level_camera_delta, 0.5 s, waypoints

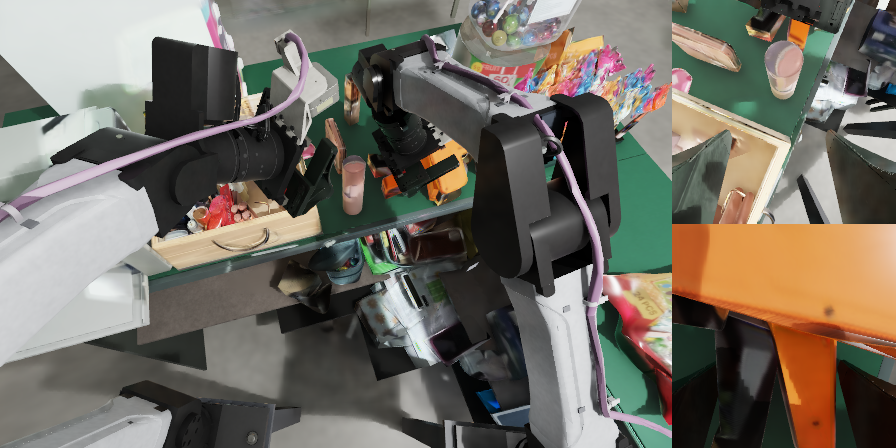R 109 553 387, 39 91 17, 33 3 -94, 87. L -46 402 284, 64 59 49, 62 -2 -79, 72. Camera 571, -3 89 45, 100 3 0

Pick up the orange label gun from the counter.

R533488461499454490494 L518506511500500500499
